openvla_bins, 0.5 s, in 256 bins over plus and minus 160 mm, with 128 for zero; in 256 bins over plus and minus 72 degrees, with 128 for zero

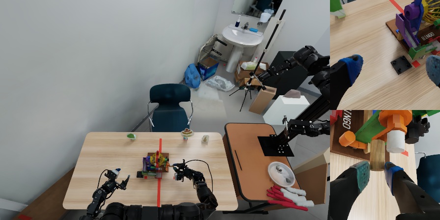R 65 408 1178, -74 -15 65, 2 -98 -21, 15. L -265 409 1056, 47 -33 82, 85 40 -33, 75. Camera 1273, -1 -62 -78

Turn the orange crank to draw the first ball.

127 128 128 128 128 127 0 128 128 128 128 128 128 208
